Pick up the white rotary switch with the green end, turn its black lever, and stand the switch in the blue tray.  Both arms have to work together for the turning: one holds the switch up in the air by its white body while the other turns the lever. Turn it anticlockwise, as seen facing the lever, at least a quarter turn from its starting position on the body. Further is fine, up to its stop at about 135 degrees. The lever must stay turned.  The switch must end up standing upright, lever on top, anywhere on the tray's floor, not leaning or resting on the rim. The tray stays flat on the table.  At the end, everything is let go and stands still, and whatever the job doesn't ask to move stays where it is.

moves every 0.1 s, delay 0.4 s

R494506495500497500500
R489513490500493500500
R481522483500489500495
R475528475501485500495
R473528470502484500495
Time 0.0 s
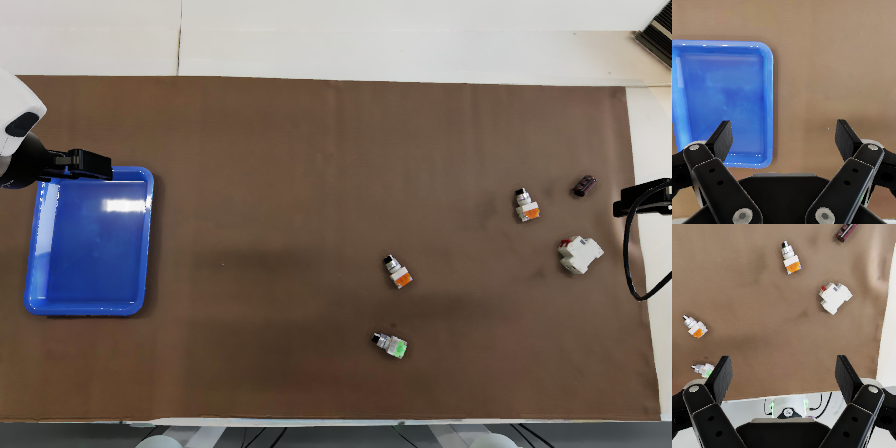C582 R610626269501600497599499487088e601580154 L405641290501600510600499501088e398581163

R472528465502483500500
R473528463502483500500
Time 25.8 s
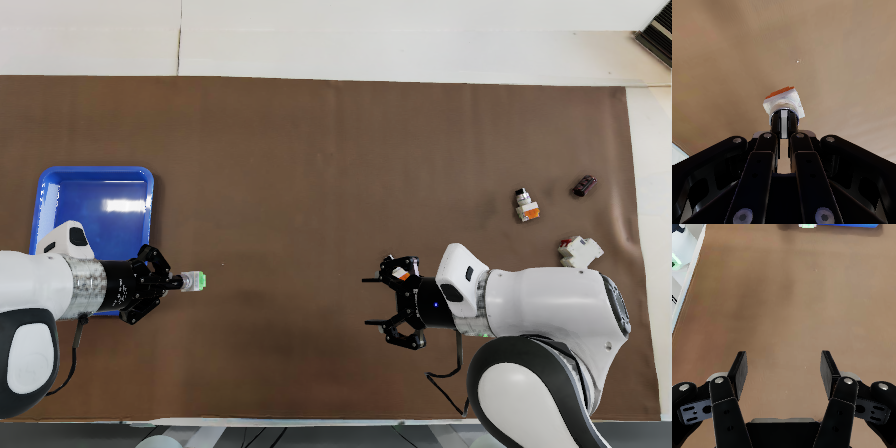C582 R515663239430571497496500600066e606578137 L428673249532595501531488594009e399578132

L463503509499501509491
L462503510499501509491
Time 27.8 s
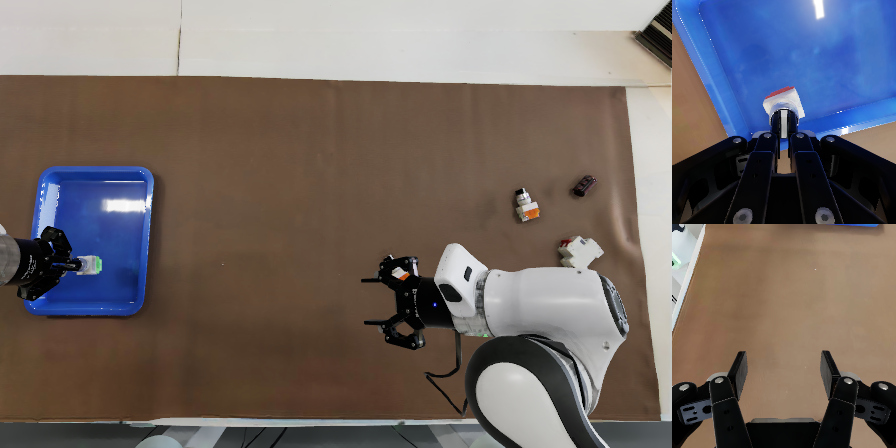C582 R515663239430571497496500600066e606578137 L375685258502600499531500595009e395578147

L493511502502503502491
L493511502502503502491
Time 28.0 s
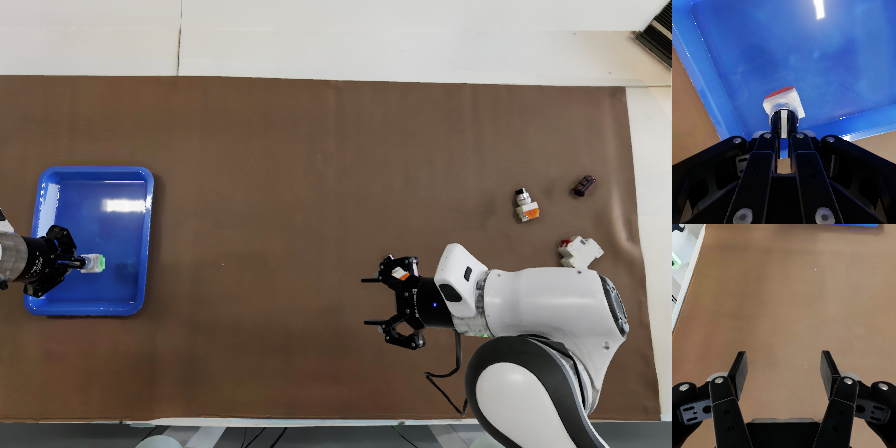C582 R515663239430571497496500600066e606578137 L375689259502600499531501595009e395578150

L494512501502503502491
L494513501501504502491
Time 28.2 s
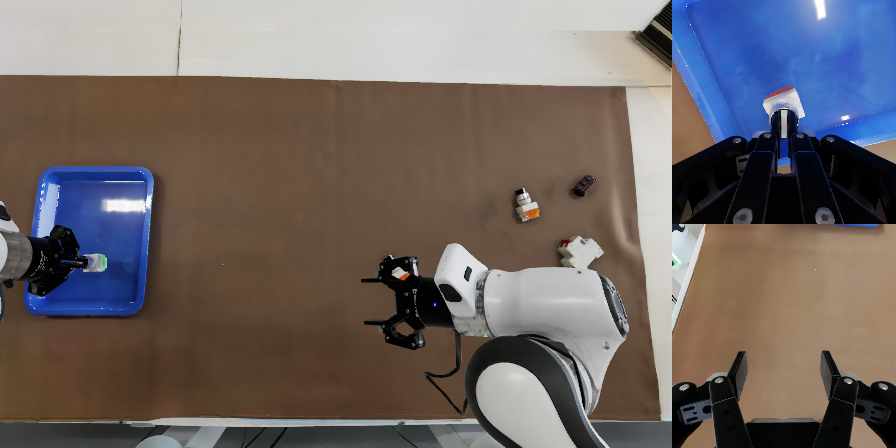C582 R515663239430571497496500600066e606578137 L374692259502600499530501595009e394579152

L494513501501504502491
L494511502501503502491
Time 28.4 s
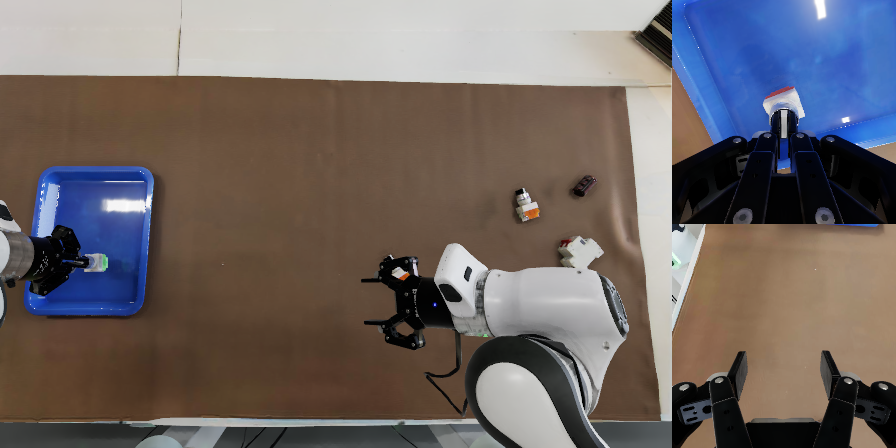C582 R515663239430571497496500600066e606578137 L374693259502600499530501595009e394579152

L494508502501503502491
L494506502501503502491
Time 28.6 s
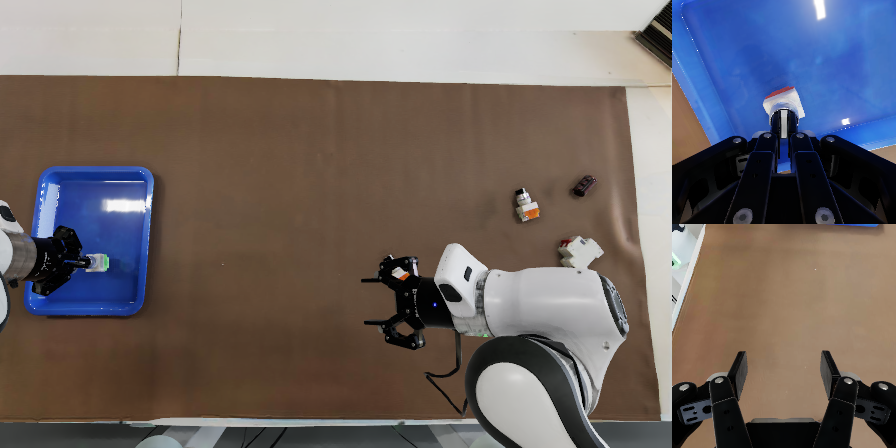C582 R515663239430571497496500600066e606578137 L374695259502600499530501595009e394579153

L494504502502503502491
L494503502502503502491
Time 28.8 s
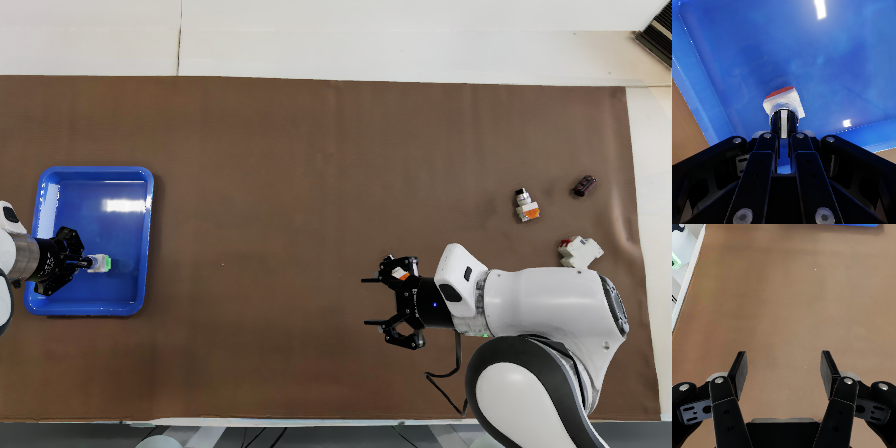C582 R515663239430571497496500600066e606578137 L374696259502600499531501595009e394579153

L494502502502503502491
L494502501501503502491
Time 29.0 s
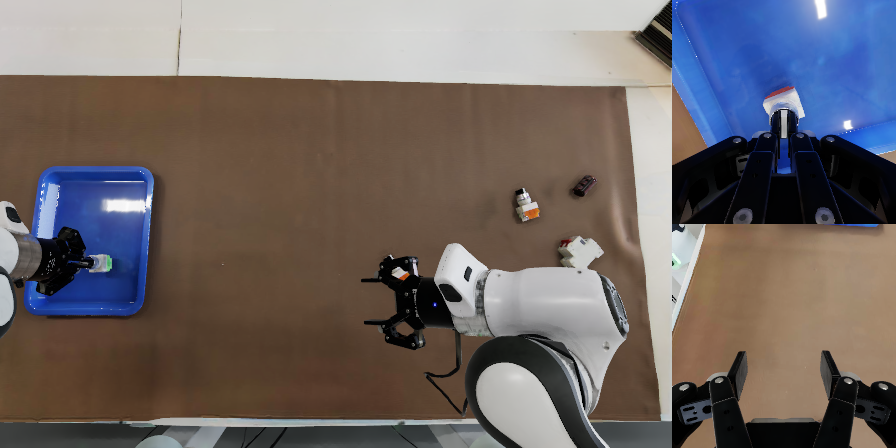C582 R515663239430571497496500600066e606578137 L374697259502600498531501595009e394579154

L495502501501503501491
L497502500
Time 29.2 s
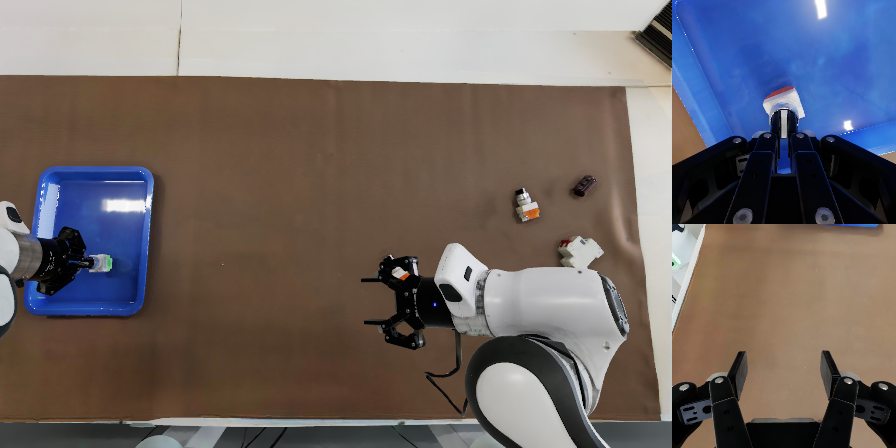C582 R515663239430571497496500600066e606578137 L374697259502600499531501595009e394579154

hold
hold
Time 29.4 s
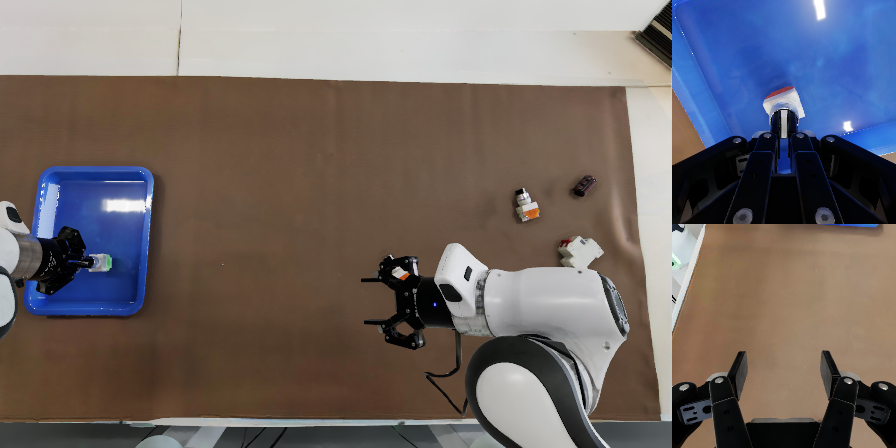C582 R515663239430571497496500600066e606578137 L373697259501600499531500595009e394579154

L502500501
L502499501
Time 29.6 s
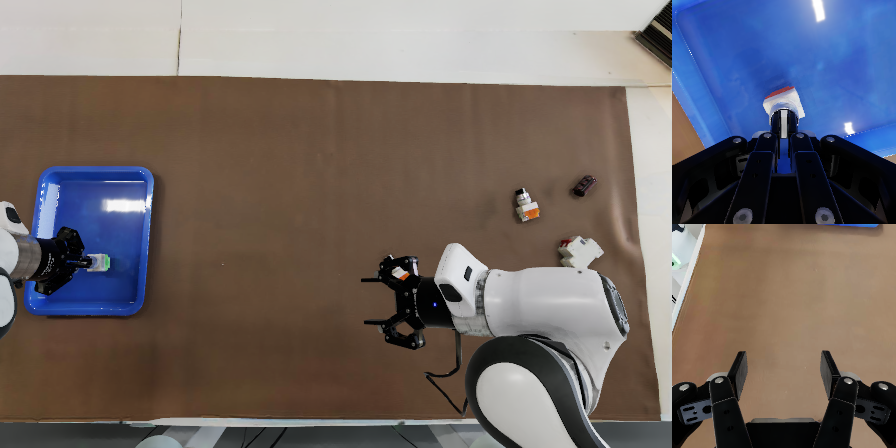C582 R515663239430571497496500600066e606578137 L372698259500600500533500594009e394579154

L502499501
hold
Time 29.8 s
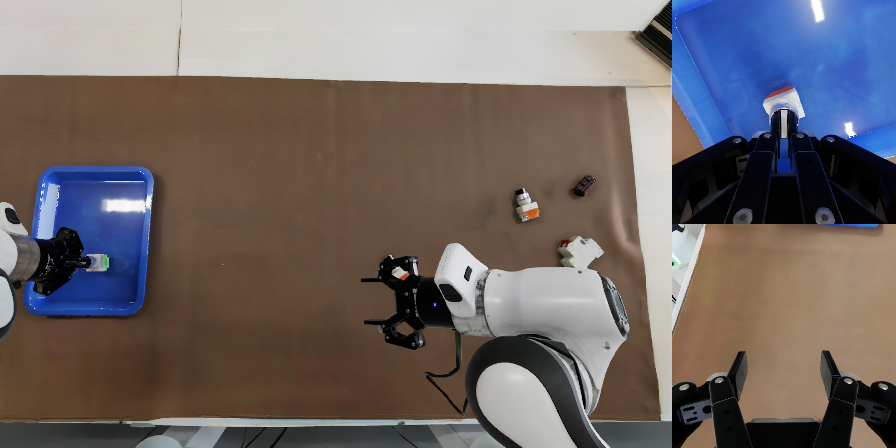C582 R515663239430571497496500600066e606578137 L372698259500600500533500594009e394579154

hold
hold
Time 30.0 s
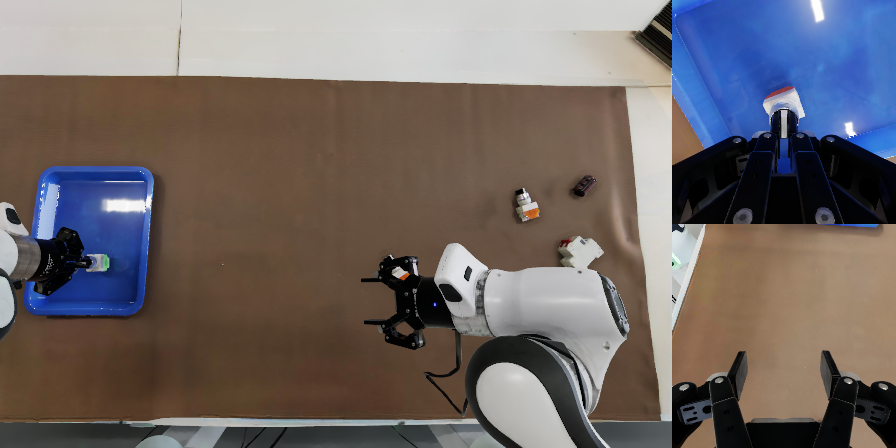C582 R515663239430571497496500600066e606578137 L372698259500600500534500594009e394579154

hold
L500501501
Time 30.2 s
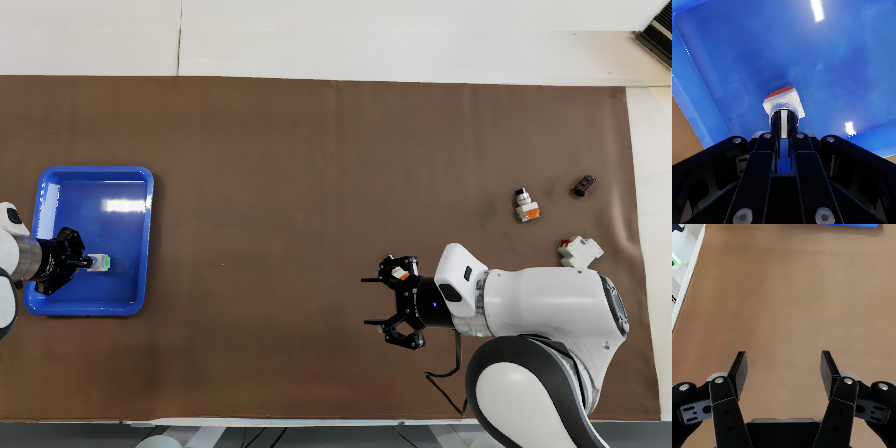C582 R515663239430571497496500600066e606578137 L372698259500600500534500594009e394579154

L500503501
L500505501
L500507501
L500509500
L500509500
L500509499
L500509499
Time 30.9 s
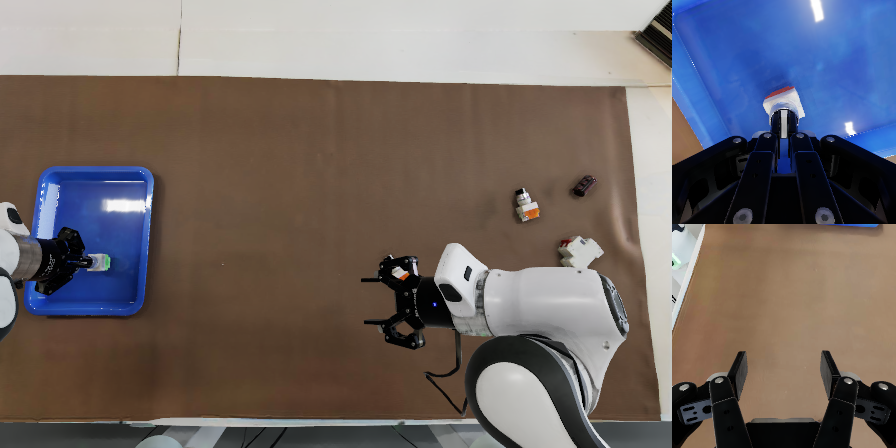C582 R515663239430571497496500600066e606578137 L372698259500600500534500594009e394579154

L501510499
L500500500
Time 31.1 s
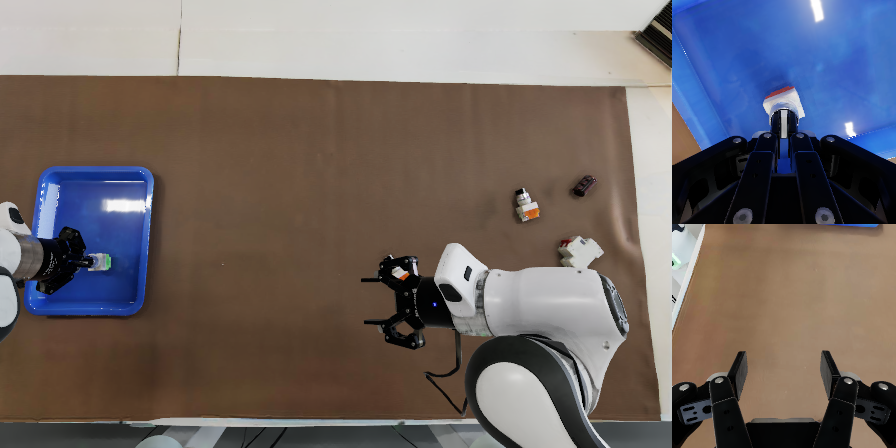C582 R515663239430571497496500600066e606578137 L372699260500600500534500594009e393579155

hold
hold
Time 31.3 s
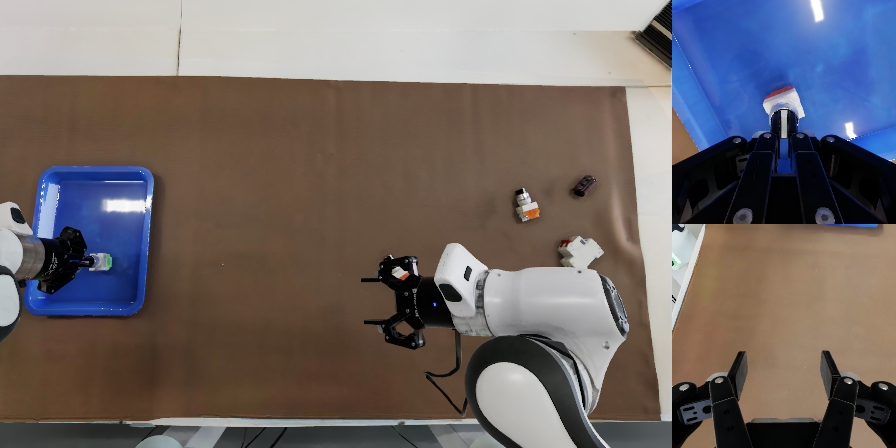C582 R515663239430571497496500600066e606578137 L372700260500600500534500594009e393579156

hold
L500500500500500500539
L500500500500500500539
L500500500500500500539
L500499500500500500528
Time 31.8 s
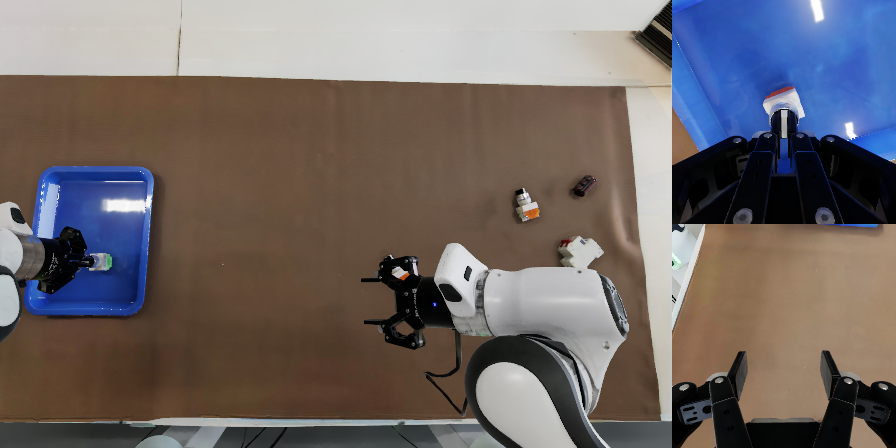C582 R515663239430571497496500600066e606578137 L372700260500600500534500594009e393579156

L500499500500500500516
L500498500
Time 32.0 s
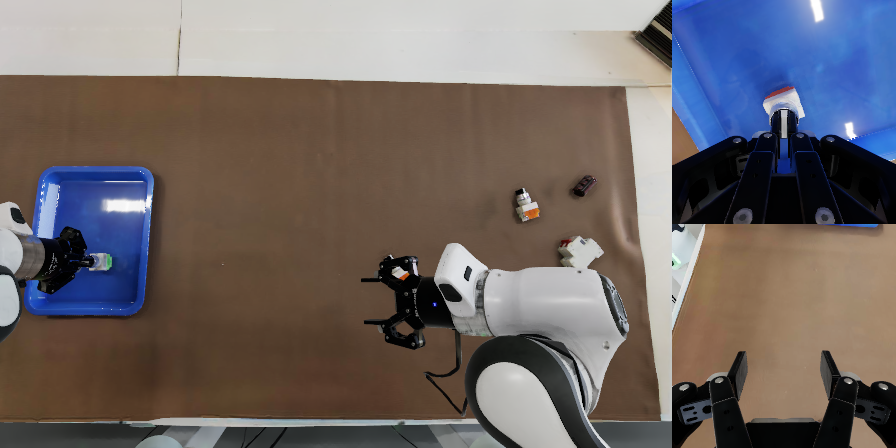C582 R515663239430571497496500600066e606578137 L372700260500600500534500594015e393579156

L500491500
L500485500
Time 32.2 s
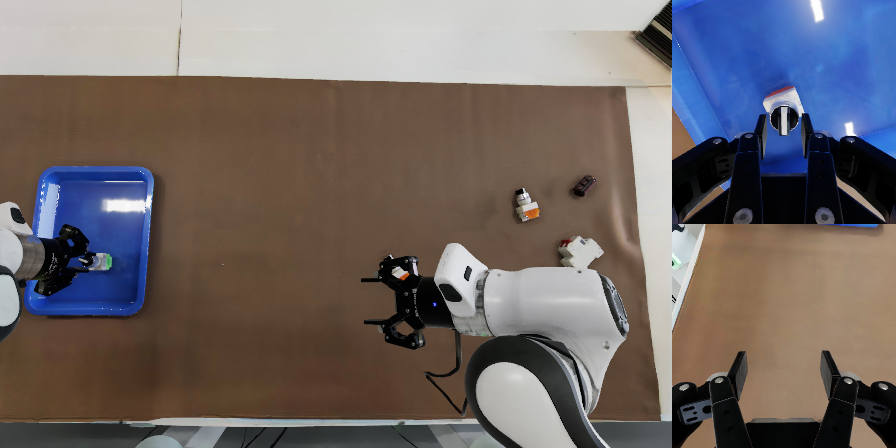C582 R515663239430571497496500600066e606578137 L372700260500600500534500594039e393579156

L500472499
L501460497
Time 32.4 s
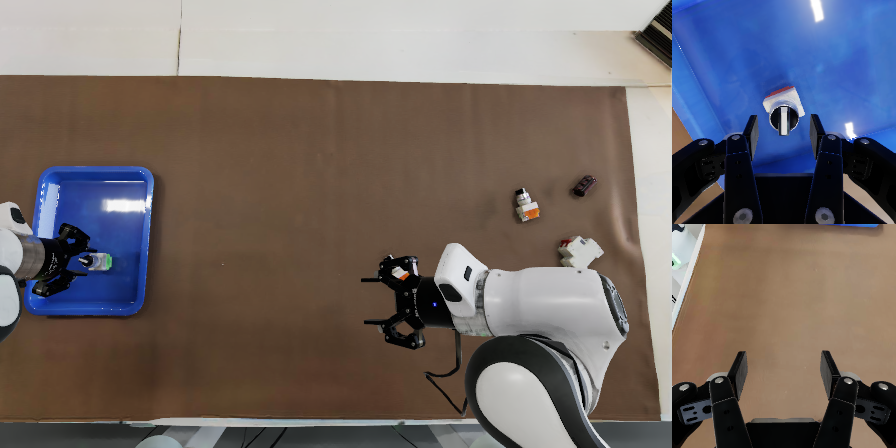C582 R515663239430571497496500600066e606578137 L372700260500600500534500594048e393579156

L501453495
L501451493
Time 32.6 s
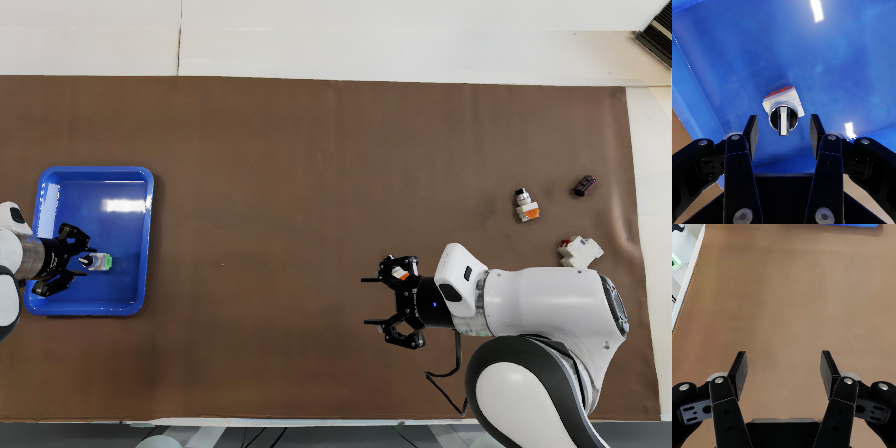C582 R515663239430571497496500600066e606578137 L372700260500600500534500594048e393579155

L501459493
L501469492
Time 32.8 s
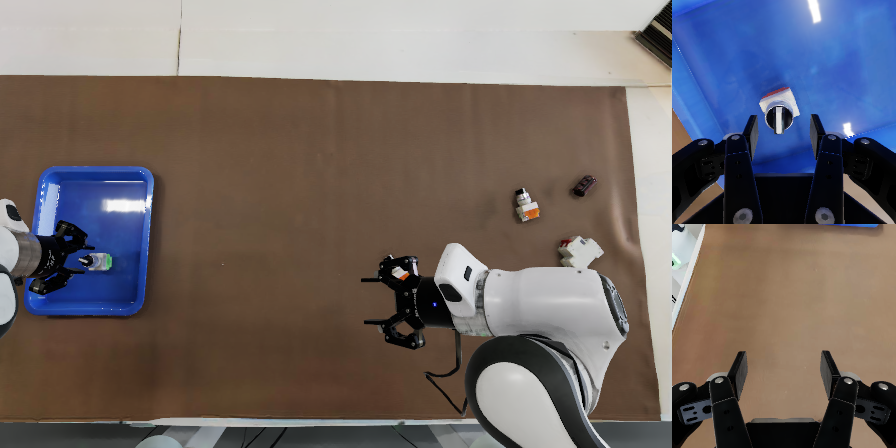C582 R515663239430571497496500600066e606578137 L372697261500600501534499594048e393579155

L502482493
L502491493
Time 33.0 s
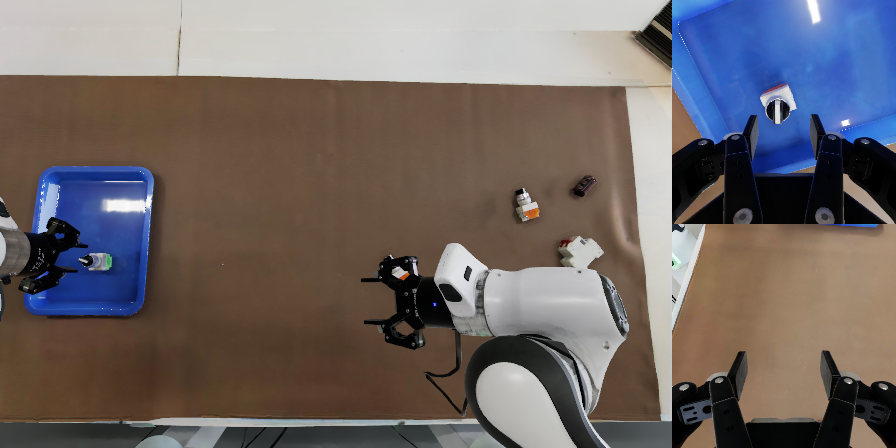C582 R515663239430571497496500600066e606578137 L372691262500600501534499594048e394579152

L502495493
L502496493
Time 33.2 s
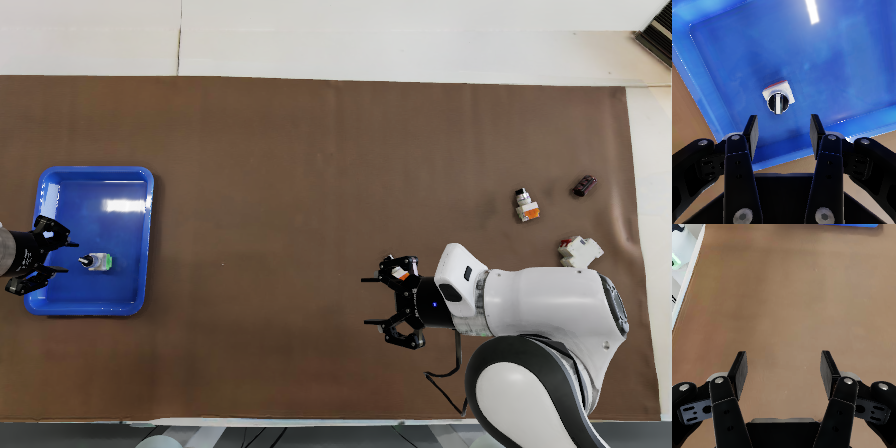C582 R515663239430571497496500600066e606578137 L371685261500600502534499594048e394578150

L502496494
L502496494
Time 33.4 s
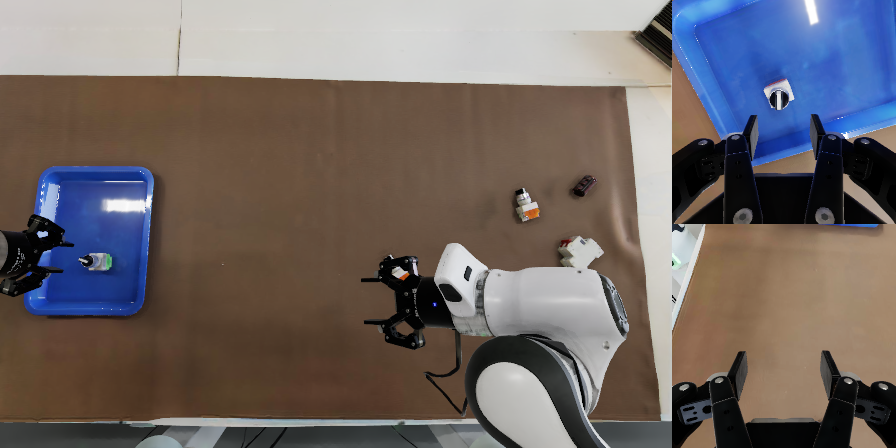C582 R515663239430571497496500600066e606578137 L371682261500600502534498594048e395578148

L501496495
L501496496
L501497498
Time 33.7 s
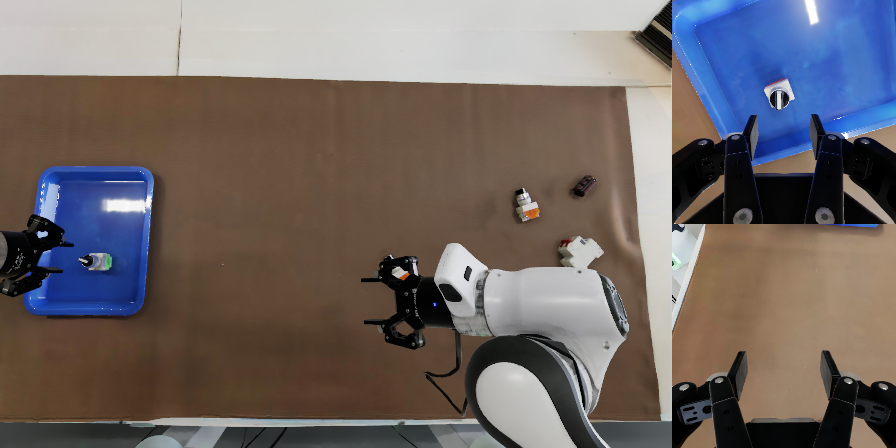C582 R515663239430571497496500600066e606578137 L372682261500600501534499594048e395578148

L501498499
hold
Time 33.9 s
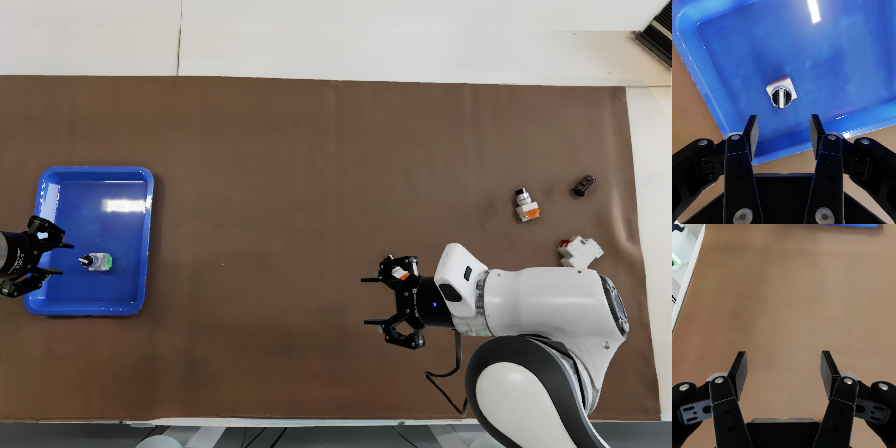C582 R515663239430571497496500600066e606578137 L372682260500600500534499594048e395578148

hold
hold
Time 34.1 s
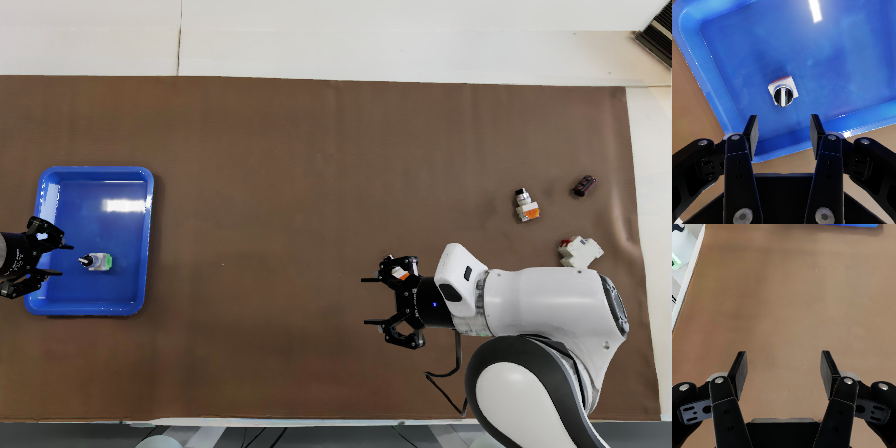C582 R515663239430571497496500600066e606578137 L372681260500600500534500594048e395578148

hold
hold
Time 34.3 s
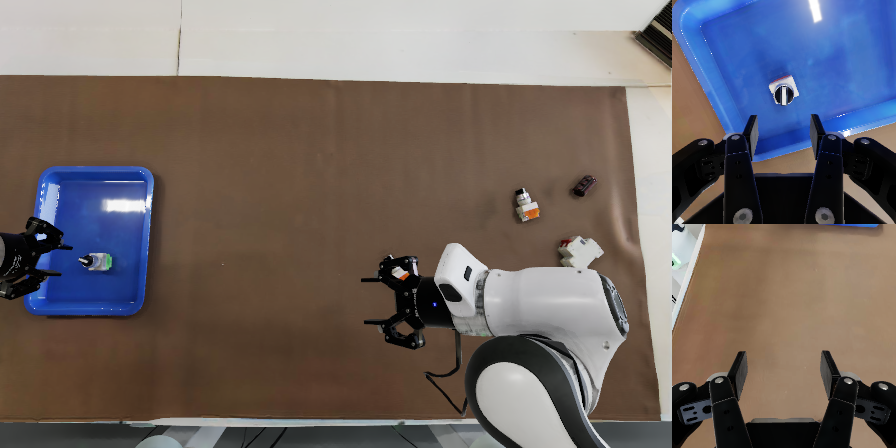C582 R515663239430571497496500600066e606578137 L372681260500600500534500594048e395578147

hold
hold
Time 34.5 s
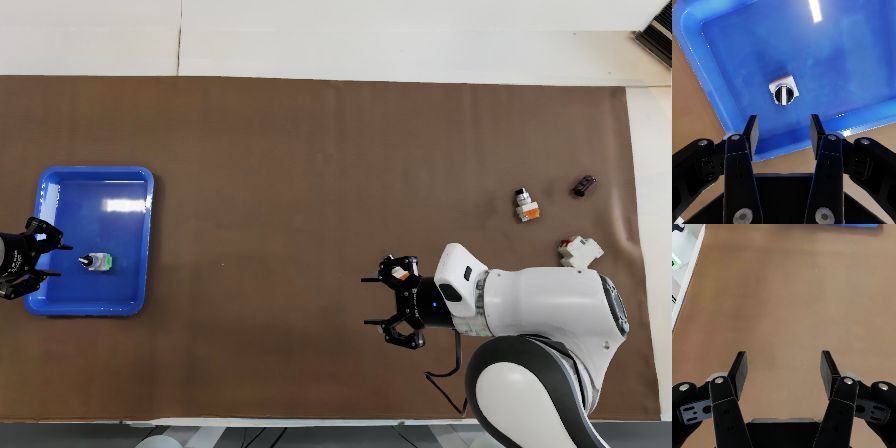C582 R515663239430571497496500600066e606578137 L372681260500600500534500594048e395578147

hold
hold
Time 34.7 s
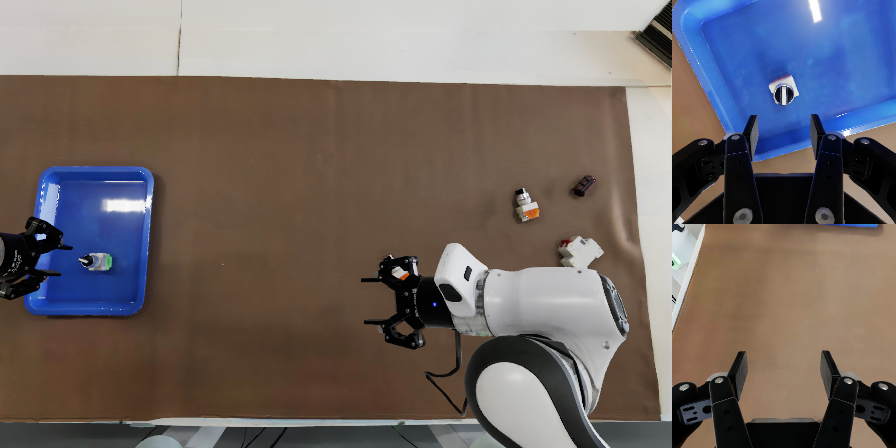C582 R515663239430571497496500600066e606578137 L372681260500600500534500594048e395578147

hold
hold
